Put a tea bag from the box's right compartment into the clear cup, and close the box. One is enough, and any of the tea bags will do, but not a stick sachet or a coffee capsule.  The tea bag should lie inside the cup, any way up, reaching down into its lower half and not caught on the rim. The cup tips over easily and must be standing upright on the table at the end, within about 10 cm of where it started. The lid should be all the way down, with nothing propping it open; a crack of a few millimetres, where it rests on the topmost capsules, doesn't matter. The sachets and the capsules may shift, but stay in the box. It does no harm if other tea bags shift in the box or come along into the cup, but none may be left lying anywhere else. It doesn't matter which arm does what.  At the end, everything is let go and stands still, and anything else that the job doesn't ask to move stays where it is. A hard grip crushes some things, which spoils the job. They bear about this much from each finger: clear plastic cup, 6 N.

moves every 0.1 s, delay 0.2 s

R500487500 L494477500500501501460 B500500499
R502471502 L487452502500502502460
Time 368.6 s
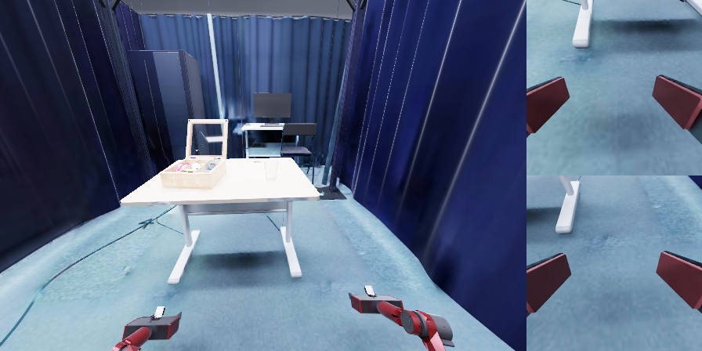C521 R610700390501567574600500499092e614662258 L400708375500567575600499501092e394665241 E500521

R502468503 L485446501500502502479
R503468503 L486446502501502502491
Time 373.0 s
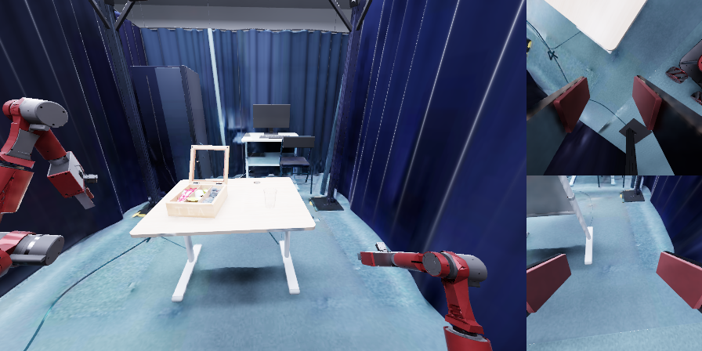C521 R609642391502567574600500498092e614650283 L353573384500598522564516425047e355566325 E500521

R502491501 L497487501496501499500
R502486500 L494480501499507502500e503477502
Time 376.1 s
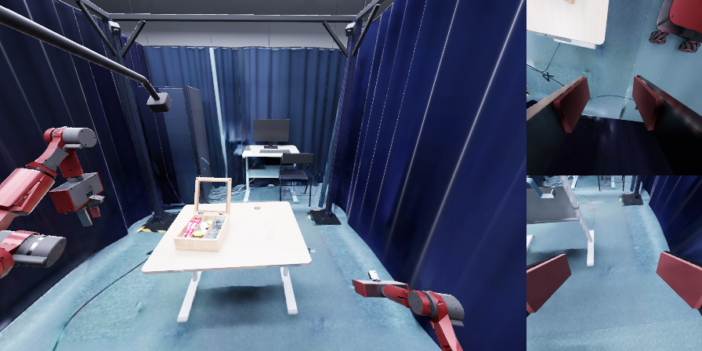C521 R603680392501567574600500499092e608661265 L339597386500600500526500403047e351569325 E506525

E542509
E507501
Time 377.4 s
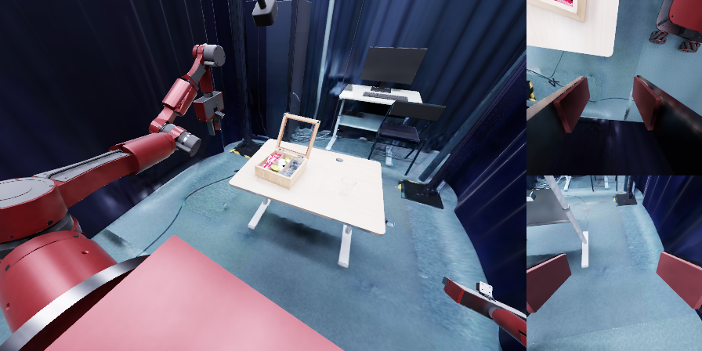C539 R671676306540567562584500446092e607657196 L445593442500600500470500405047e421565384 E531539

B517491479
B517492479
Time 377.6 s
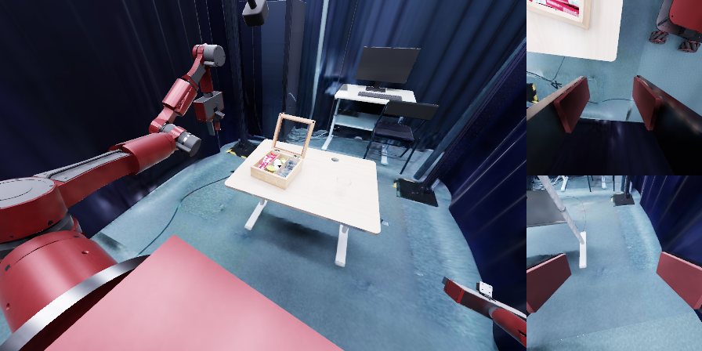C539 R673675309540567562584500446092e609656199 L446592444500600500470500404047e423564386 E531539

B517492479
B517492479
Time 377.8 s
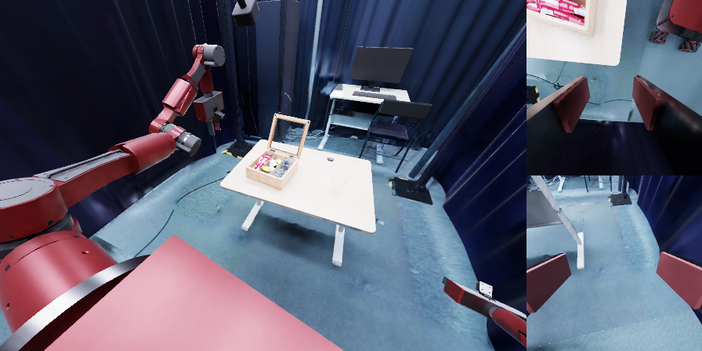C539 R671675309540567562584500446092e608656199 L443592443500600500471500404047e420564385 E531539

B517491479
B517491479
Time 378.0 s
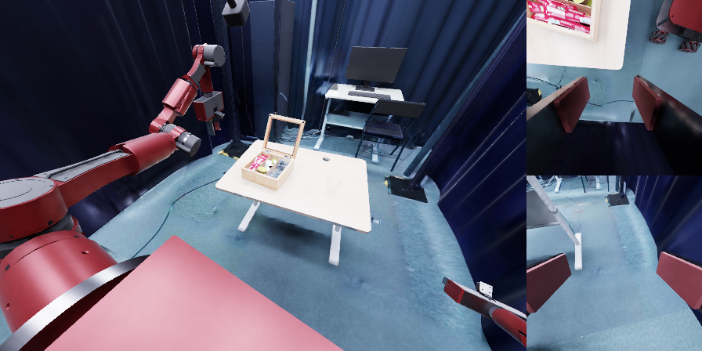C539 R672674311540567563584500447092e609655200 L444591444500600500471500404047e422563386 E531539

B517491479
B517491479
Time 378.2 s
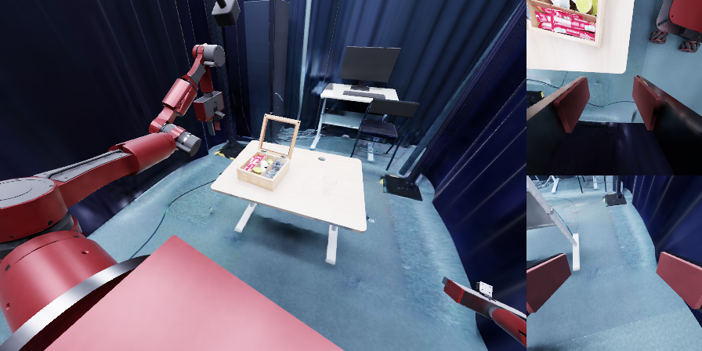C539 R673674310540567562584500446092e610655200 L446591445500600500471500404047e423563387 E531539

B517491479
B517491479
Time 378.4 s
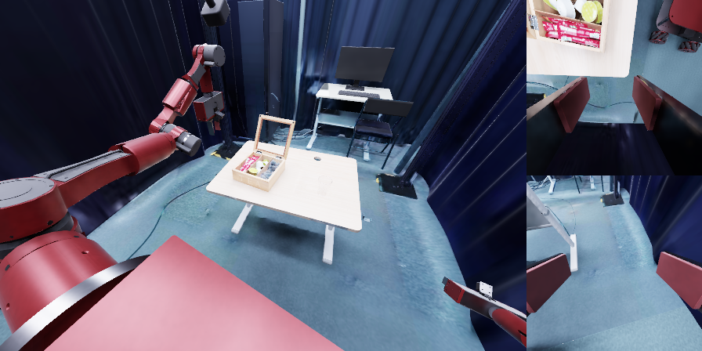C538 R674675314539567563585500448092e612656203 L444592445500600500472500404047e422564386 E531539

B517491479
B517492479
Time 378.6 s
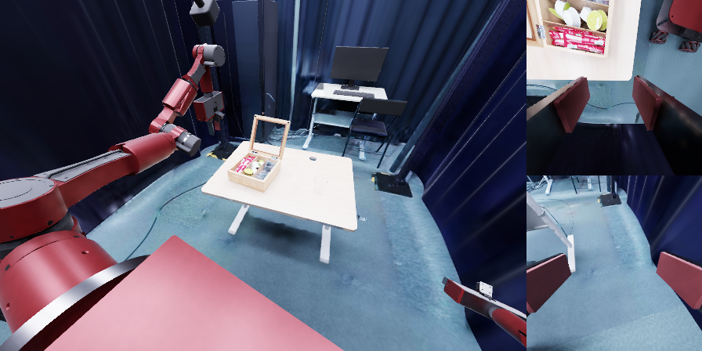C539 R675675306540567562584500446092e611656196 L448591442500600500470500405047e425564383 E531539

B517492479
B517492479
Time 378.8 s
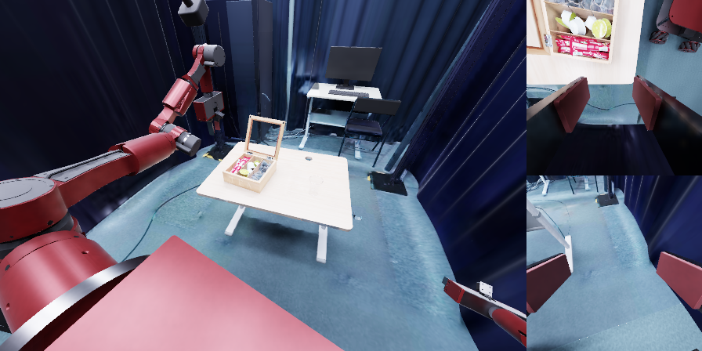C539 R670674308540567562584500446092e607656198 L444591443500600500470500405047e420564385 E531539

B517491479
B517491479
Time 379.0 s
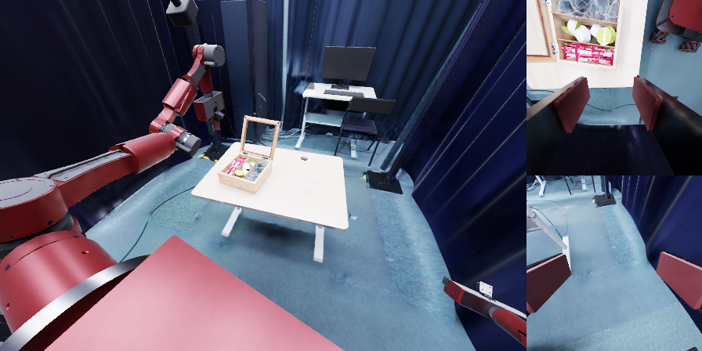C539 R671674307540567562584500445092e607656198 L445591444500600500470500405047e422564386 E531539

B517491479
B517492479
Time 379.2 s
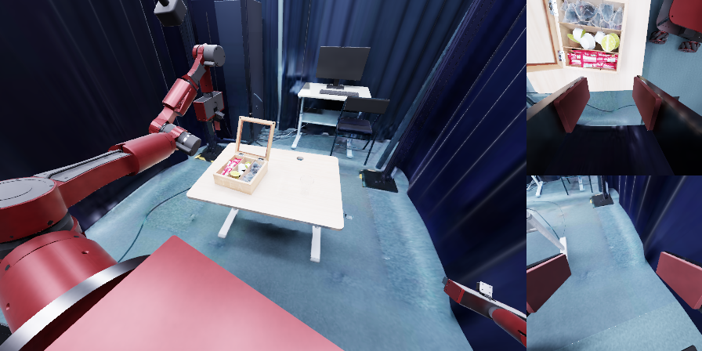C539 R672672308540567562584500446092e609654199 L445589444500600500470500404047e422561385 E531539

B517492479
B517492479
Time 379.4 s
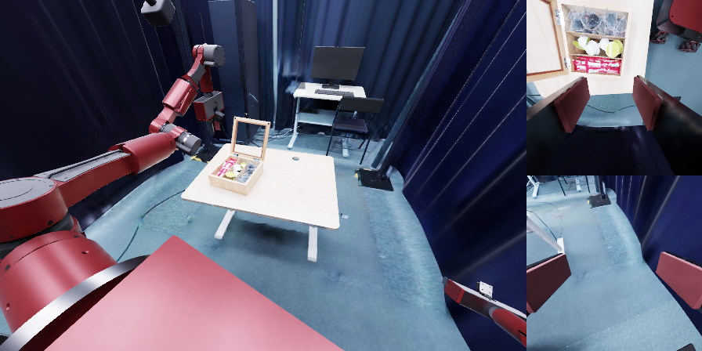C539 R675673308540567562584500446092e612654198 L448589443500600500470500404047e425562385 E531539

B517491479
B517491479
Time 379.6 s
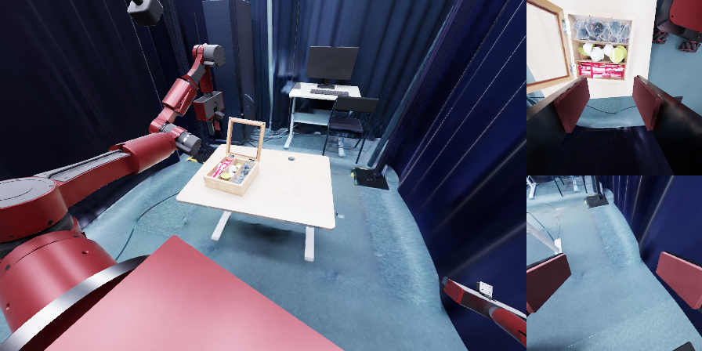C539 R673673310540567562584500446092e610655200 L446590444500600500471500404047e423562386 E531539

B517491479
B517492479
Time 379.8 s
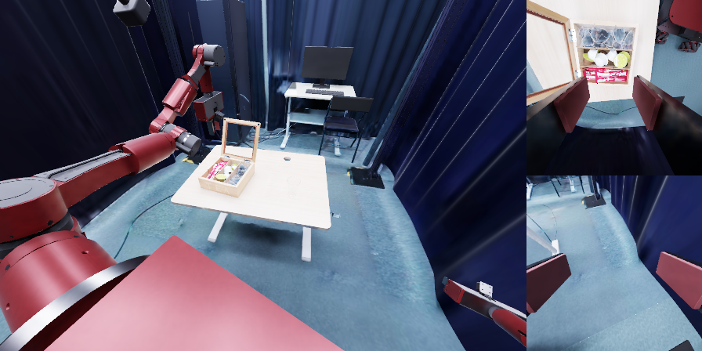C539 R672674311539567563585500447092e610655200 L444591443500600500472500404047e421563385 E531539

B517492479
B513494484
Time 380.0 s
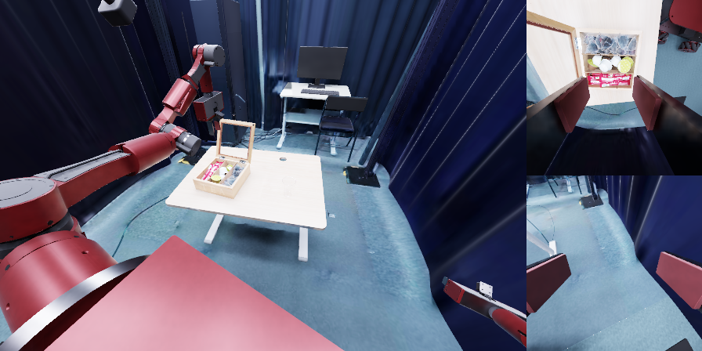C539 R671672311540567562584500446092e608653201 L444589446500600500471500404047e421561387 E531539

B509496490
B505498494
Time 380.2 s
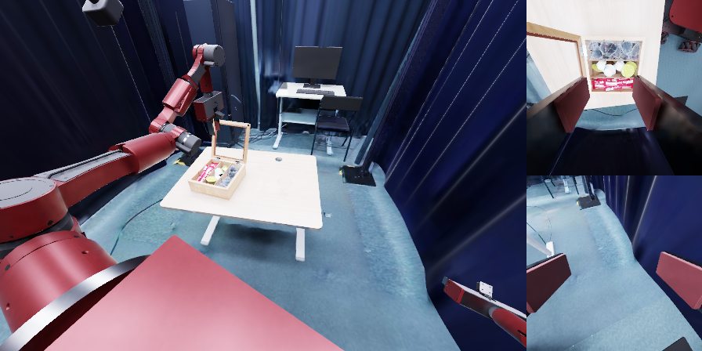C539 R676674312540567562584500446092e612656202 L449591448500600500470500405047e426563390 E531539

hold
hold
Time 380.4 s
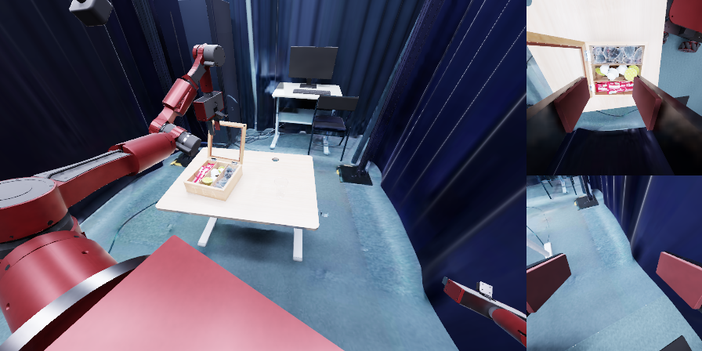C540 R668679309539567563585500447092e606661198 L440596441500600500472500404047e417569383 E531539

hold
hold
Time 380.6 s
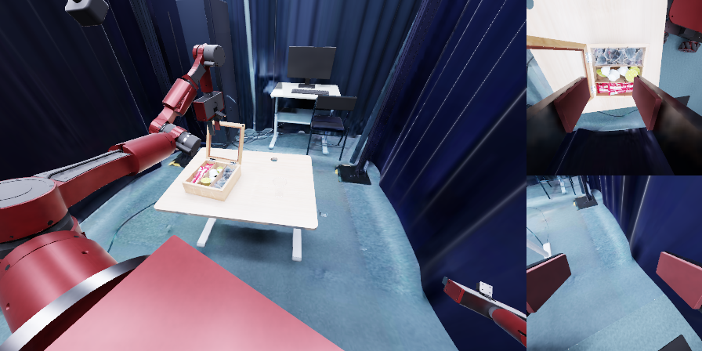C540 R668679309539567563585500447092e606661198 L439596441500600500472500404047e417569383 E531539

hold
L503507500e503507500
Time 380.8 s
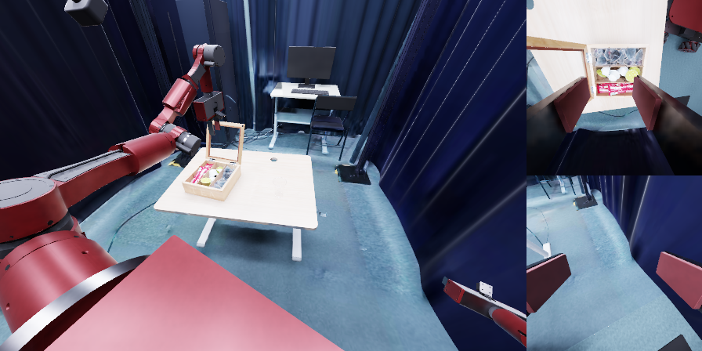C540 R668679309539567563585500447092e606661198 L439596441500600500472500404047e417569382 E531539

L507526498501503500500e508528498
L511548495502506500500e513553493
L510567489502505500500e515572486
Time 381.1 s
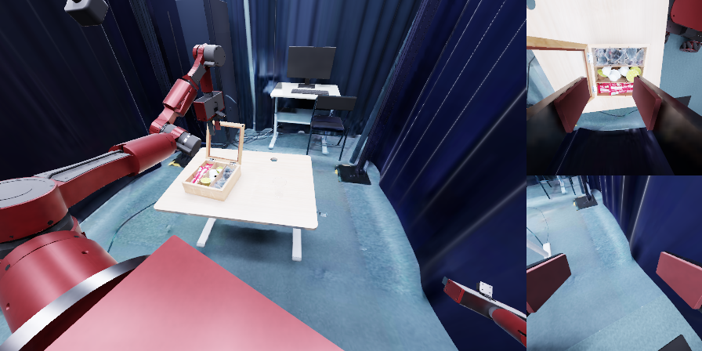C540 R668679309539567563585500447092e606661198 L440598441500600501471501404047e418572382 E531539

L502578481501502499500e513584476
L490582473500499499500e509585468
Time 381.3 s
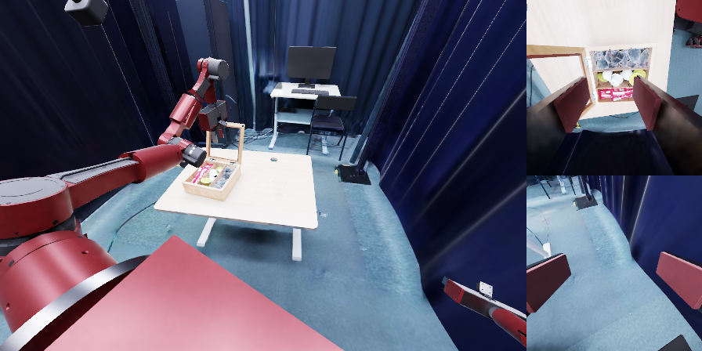C540 R668679309539567563585500447092e606661198 L442610440500600503467503406047e421584380 E531539

L482574469500496499500e505577463
L479558471500495500500e501559466
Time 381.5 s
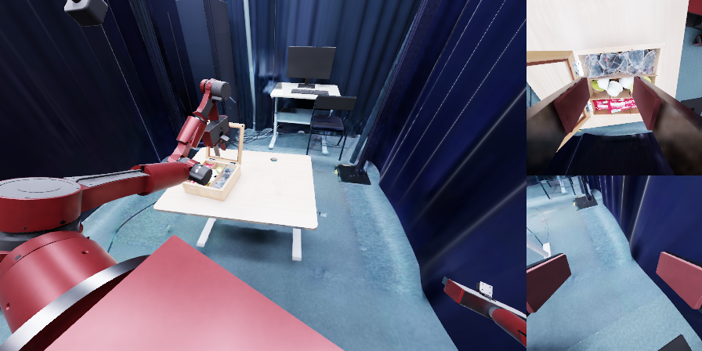C540 R668679309539567563585500447092e606661198 L442626436501600505466505406047e423602375 E531539

L484537480500497501500e500536477
L494514491e500513491
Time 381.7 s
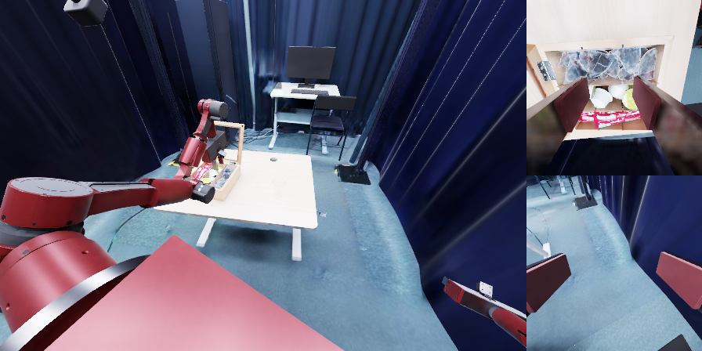C540 R668679309539567563585500447092e606661198 L438641429501600505469505405047e424616367 E531539

L499503498
hold
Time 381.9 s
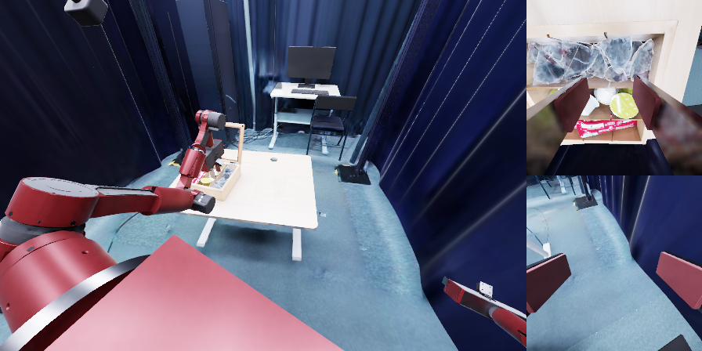C540 R668679309539567563585500447092e606661198 L435647426501600504470504405047e424623363 E531539

hold
hold
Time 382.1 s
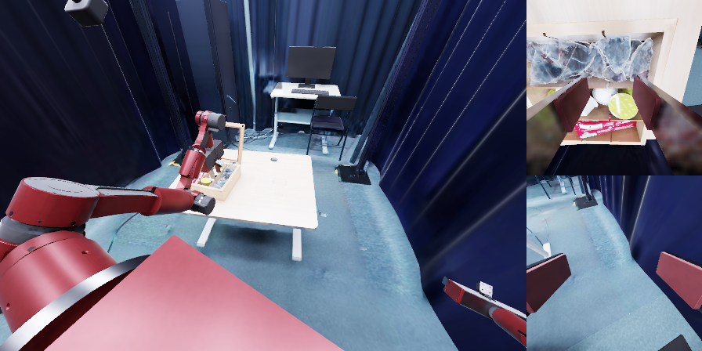C540 R668679309539567563585500447092e606661198 L435647425501600505470505405047e424624363 E531539

L501505500
L502511500500499499500
L502513500
L502513499
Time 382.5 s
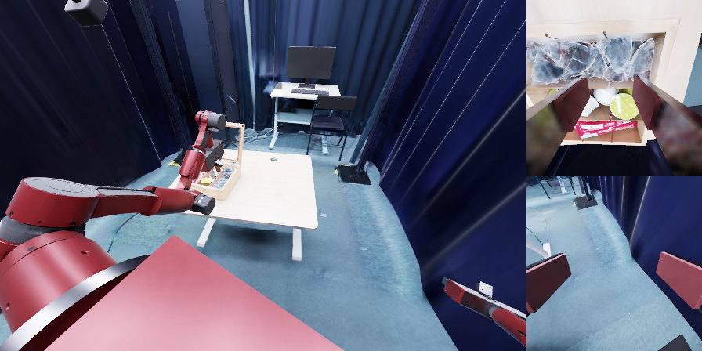C540 R668679309539567563585500447092e606661198 L435648426501600505471505405047e424624362 E531539

L501513499
L500513500
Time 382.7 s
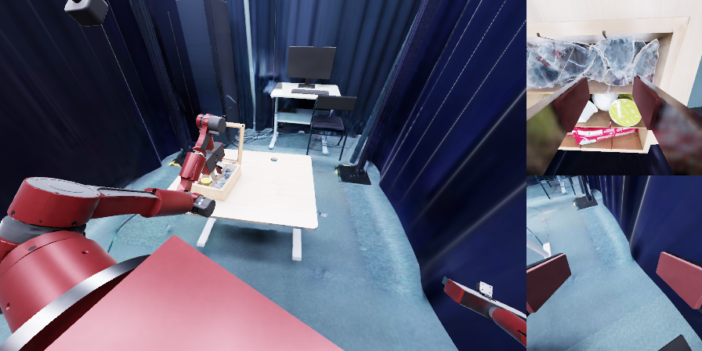C540 R668679309539567563585500447092e606661198 L436651425502600505471505405047e424626361 E531539

L500514500
L500514500
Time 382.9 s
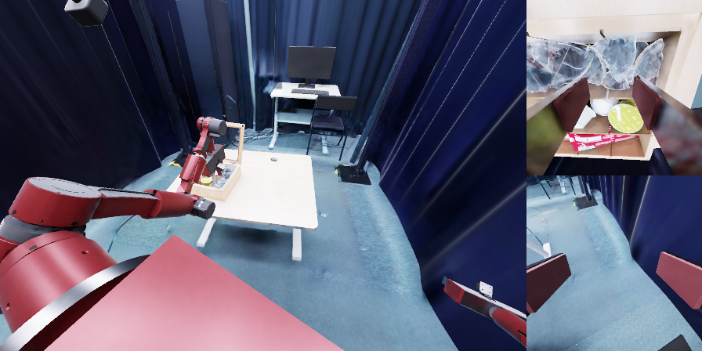C540 R668679309539567563585500447092e606661198 L436654425502600505471505404047e424627360 E531539

L500514499
L500514499
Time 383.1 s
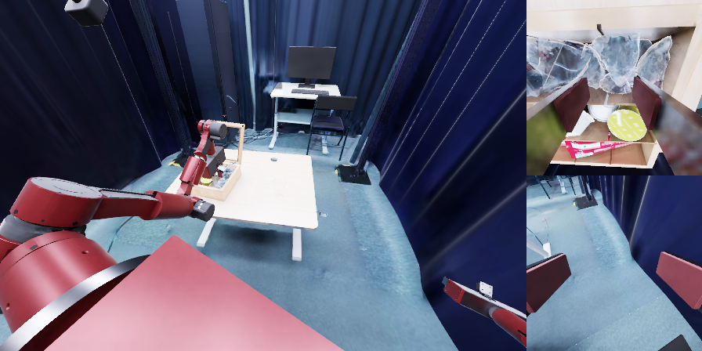C540 R668679309539567563585500447092e606661198 L436656425502600505471505404047e424628359 E531539

L500508500499500500495
L500501500499500500495
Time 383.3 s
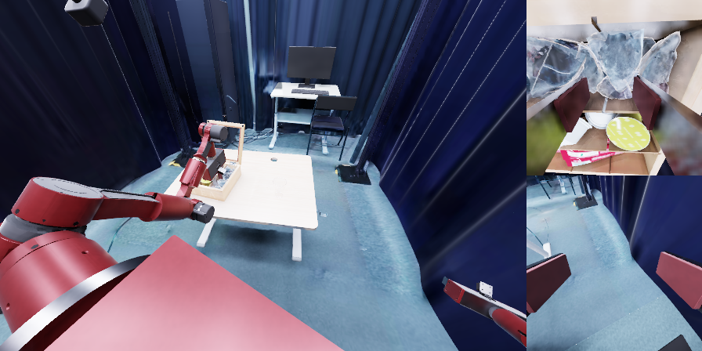C540 R668679309539567563585500447092e606661198 L436659425502600505471505404047e423630358 E531539

L500499500500500500490
L500500500500500500490
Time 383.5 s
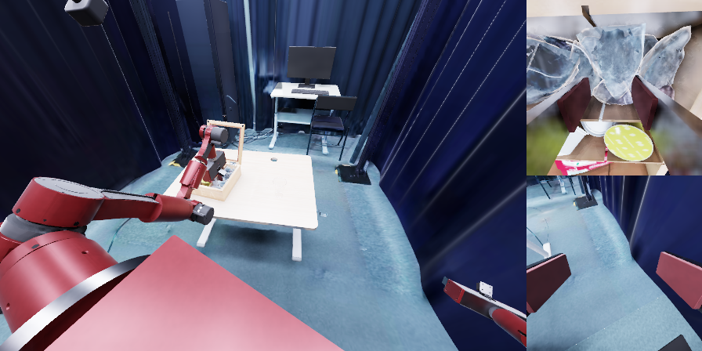C540 R668679309539567563585500447092e606661198 L436662425501600504471505404043e423631357 E531539

L500500500500500500490
L500500500500500500490
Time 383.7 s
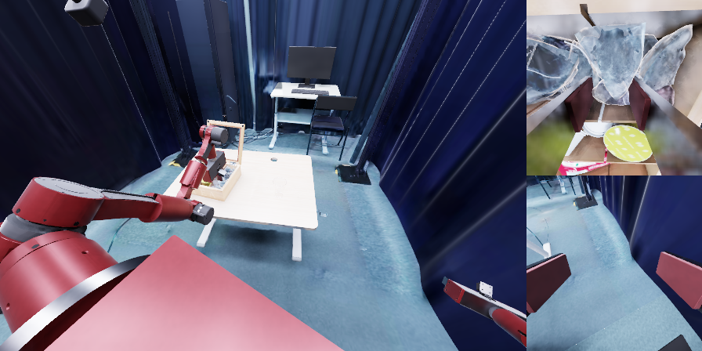C540 R668679309539567563585500447092e606661198 L436662425501600504471504404035e423631357 E531539

L500500500500500500490
L500500500500500500495
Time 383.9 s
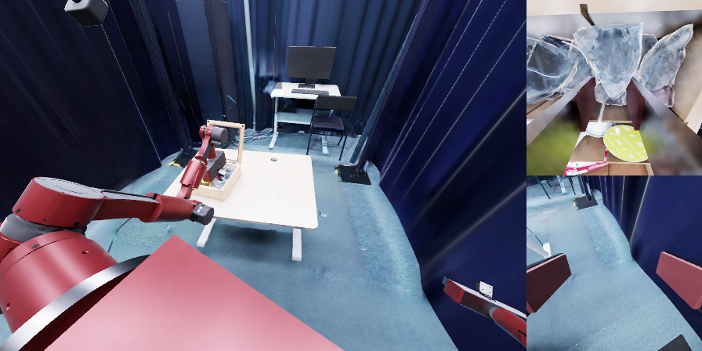C540 R668679309539567563585500447092e606661198 L436662425501600504471504404030e423631357 E531539

L500500500500500500495
L500494500500500500495
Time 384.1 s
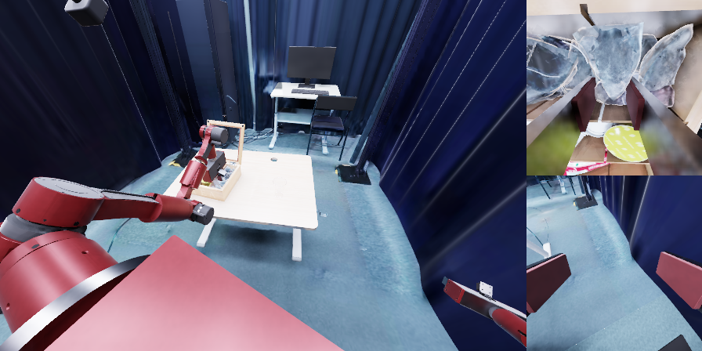C540 R668679309539567563585500447092e606661198 L436662425501600504471504404030e423631357 E531539

L500488500500500500505
L500480501
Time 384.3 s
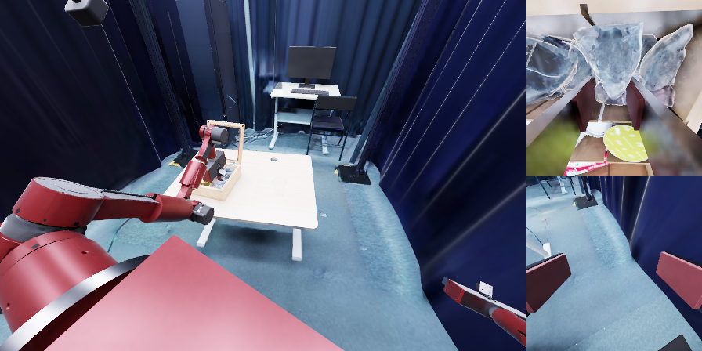C540 R668679309539567563585500447092e606661198 L436662425501600504471504404030e423630358 E531539

L500476500
L500467500
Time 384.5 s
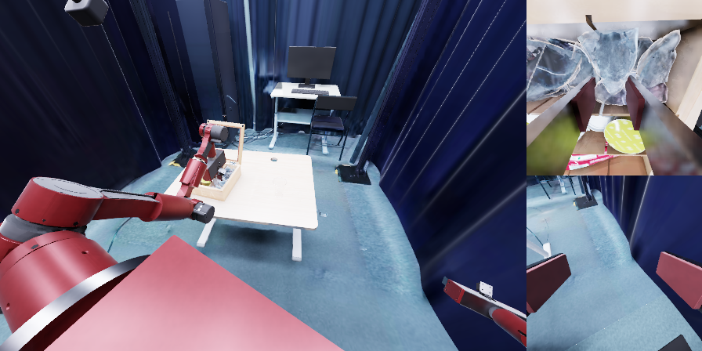C540 R668679309539567563585500447092e606661198 L436659425501600504471504404030e424629359 E531539

L500460501
L509460499
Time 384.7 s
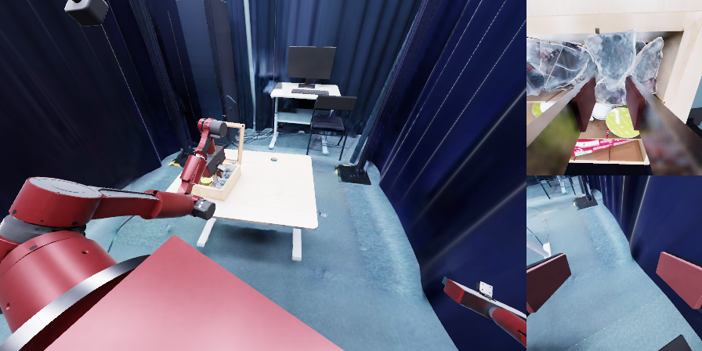C540 R668679309539567563585500447092e606661198 L436653425502600503471504404030e425626361 E531539

L517463496
L511480497
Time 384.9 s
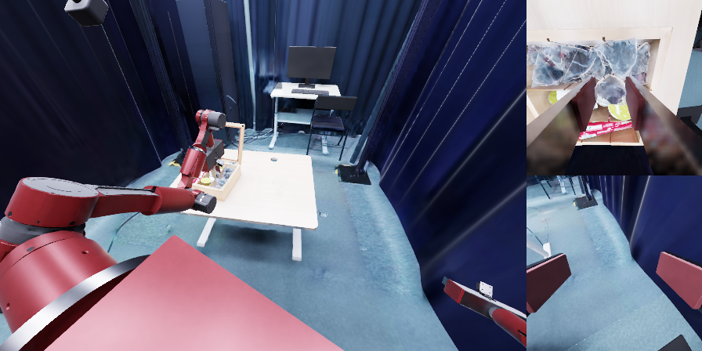C540 R668679309539567563585500447092e606661198 L436644425501600504471504404030e426622364 E531539

L503495500
hold
